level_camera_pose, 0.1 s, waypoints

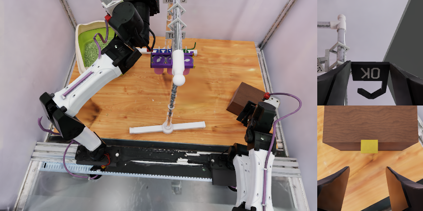R 420 788 350, 41 57 71, 86 1 -51, 60. L -14 338 585, 0 -29 96, -17 -94 -28, 68. Camera 921, 1 89 46, 100 -1 0
R605697337541557571586501449060 L496585396500471596483406472068

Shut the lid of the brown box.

R605697337542557571586501449060 L496585396501472596483405472052
